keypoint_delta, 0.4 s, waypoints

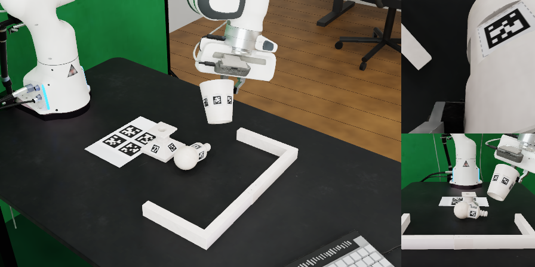R 74 594 1120, -20 95 -24, -94 -26 -23, 9. Camera 740, 0 55 84, 100 0 0

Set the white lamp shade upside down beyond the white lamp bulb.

R521513373465497582486503576
